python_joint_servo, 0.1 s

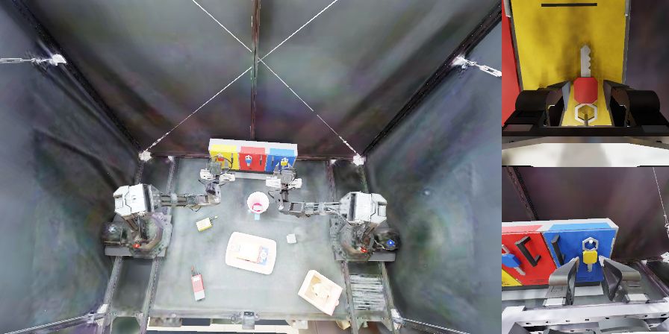R joints -14 15 30 -91 75 134, 300 -144 192, 98 -5 -17, -5 -100 0, 40. L joints 19 13 33 -81 -68 44, 318 147 191, 98 -5 -18, 5 100 1, 40. Camera -177 9 1139, 44 0 -90, 2 -100 1
right.servo_j([-0.247, 0.256, 0.521, -1.582, 1.305, 2.337])
right.gripper.move(0.040)
left.servo_j([0.335, 0.227, 0.583, -1.415, -1.193, 0.770])
left.gripper.move(0.040)

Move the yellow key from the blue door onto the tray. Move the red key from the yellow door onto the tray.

right.servo_j([-0.248, 0.256, 0.521, -1.583, 1.304, 2.337])
right.gripper.move(0.035)
left.gripper.move(0.035)
